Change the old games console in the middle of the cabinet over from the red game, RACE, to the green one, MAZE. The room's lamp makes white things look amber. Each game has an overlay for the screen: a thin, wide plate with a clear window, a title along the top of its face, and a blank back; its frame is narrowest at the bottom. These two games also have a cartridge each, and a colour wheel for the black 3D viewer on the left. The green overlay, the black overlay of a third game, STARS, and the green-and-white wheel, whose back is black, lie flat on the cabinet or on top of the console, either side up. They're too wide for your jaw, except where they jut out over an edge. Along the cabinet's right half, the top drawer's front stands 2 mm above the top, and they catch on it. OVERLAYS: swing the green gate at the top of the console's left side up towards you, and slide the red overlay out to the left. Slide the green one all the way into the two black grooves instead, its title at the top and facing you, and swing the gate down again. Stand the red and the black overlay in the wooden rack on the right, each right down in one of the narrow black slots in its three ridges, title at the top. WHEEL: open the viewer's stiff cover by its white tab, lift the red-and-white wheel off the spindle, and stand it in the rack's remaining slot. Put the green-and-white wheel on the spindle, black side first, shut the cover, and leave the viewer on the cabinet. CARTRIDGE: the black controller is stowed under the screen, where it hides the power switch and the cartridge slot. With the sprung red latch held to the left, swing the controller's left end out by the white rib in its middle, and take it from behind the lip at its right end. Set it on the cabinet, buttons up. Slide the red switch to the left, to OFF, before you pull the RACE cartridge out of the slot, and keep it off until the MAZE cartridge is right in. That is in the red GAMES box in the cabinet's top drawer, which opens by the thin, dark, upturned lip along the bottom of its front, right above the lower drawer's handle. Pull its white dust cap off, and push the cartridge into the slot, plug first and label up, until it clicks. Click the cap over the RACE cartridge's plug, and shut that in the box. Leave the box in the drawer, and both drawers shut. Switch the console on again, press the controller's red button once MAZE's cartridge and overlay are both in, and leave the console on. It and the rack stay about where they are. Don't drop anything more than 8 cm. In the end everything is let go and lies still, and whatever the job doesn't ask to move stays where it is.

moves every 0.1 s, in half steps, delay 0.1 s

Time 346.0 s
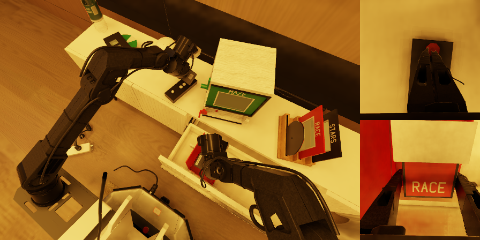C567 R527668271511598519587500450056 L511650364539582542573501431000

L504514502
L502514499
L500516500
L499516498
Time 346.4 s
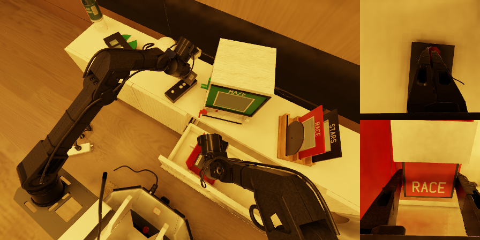C567 R527668271511598519587500450056 L512652364539582542573501431000

L499518498
L498522497
L497526495
L498524497
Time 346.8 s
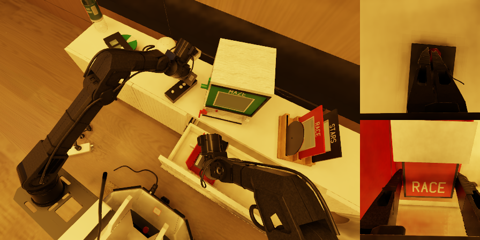C567 R527668271511598519587500450056 L512653365540581543573500432000

L497528495
L496534493
L496540493496500505500
L492540491494500506500
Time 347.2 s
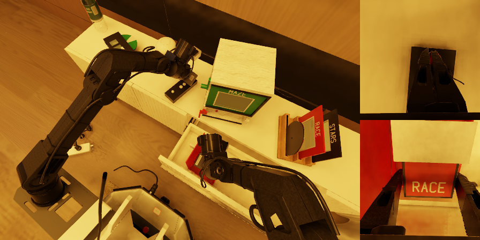C567 R527668271511598519587500450056 L513653365541579544573500432000

L500500500500500500500
hold
L499504498
L499504498
L501478497
L503452498
L483430482
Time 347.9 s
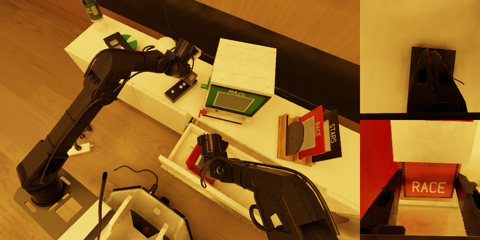C567 R527668271511598519587500450056 L512651365540581543573501432000

L467414472
L447432463
L440460460
L442488459
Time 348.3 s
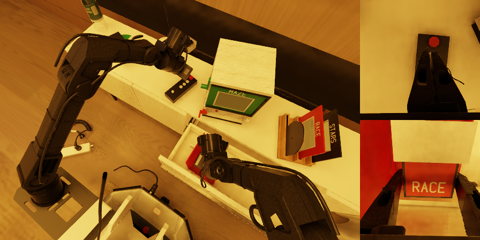C567 R527668271511598519587500450056 L504637360542579545573500432000

L439498459498500501540
L441496462500500500540
L444492463500500500540
L466494477500500500539
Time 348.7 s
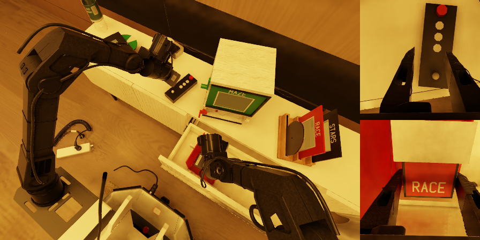C567 R527668271511598519587500450056 L493637352541579545573500432045

L471496481500500500525
L473496482499502498510
L472496480
L477494487
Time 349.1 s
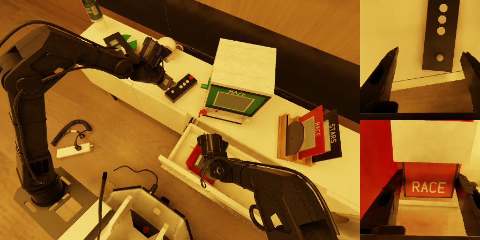C567 R527668271511598519587500450056 L488637349541580544573500432069

L482494488
L485496491
L487496492
L487496492
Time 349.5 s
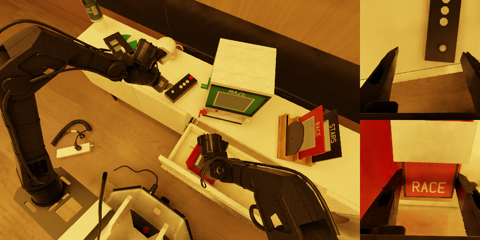C567 R527668271511598519587500450056 L485637347541580544573500432069

L487496492
L490496492
L495496496
L499496498
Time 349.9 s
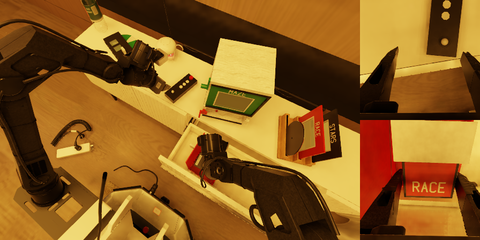C567 R527668271511598519587500450056 L483636345541580544573500432069

hold
hold
hold
hold
hold
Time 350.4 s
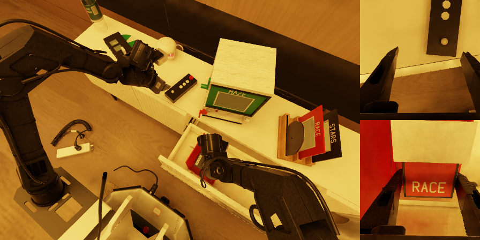C567 R527668271511598519587500450056 L483636346541580544573500432069

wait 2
R502528499
R502556499
R504578495
R504586488493500497490
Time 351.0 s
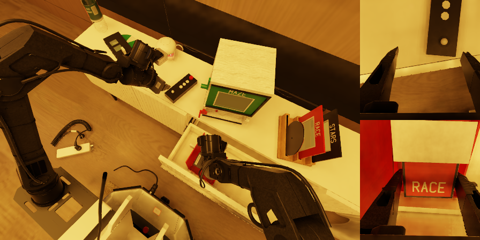C567 R527672272510597521587501451056 L483636346542580544573500432069

R503572491
R502558492
R504546495
R506540501
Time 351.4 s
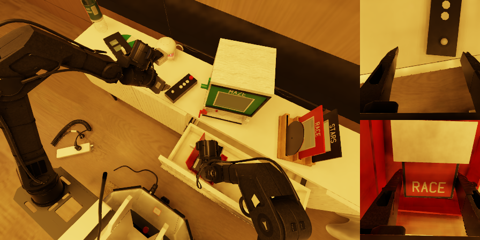C567 R527684270511598518587499451056 L483636346542580544573500432069

R504528499
R503514501
R504506502502502499514
R504504502502502499510
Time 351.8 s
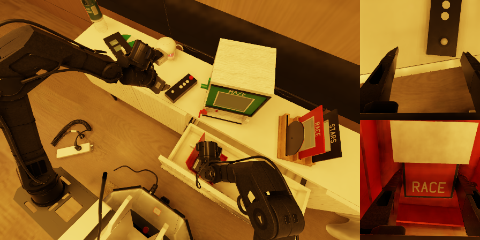C567 R527688271511598518587499451057 L483636346542580544573500432069

R503504501500500500507
R503504498
R503504498
R504504499
R503458501
R502410499
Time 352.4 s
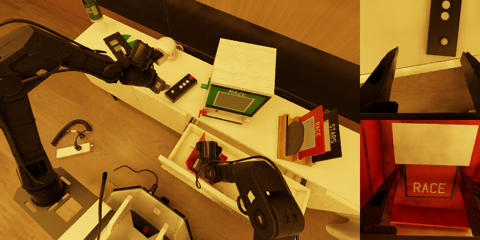C567 R527687270511598517587498451065 L483636346542580544573500432069

R499376510504500499500
R497368517508498502500
R488376529510486501500
R479380540512476499500
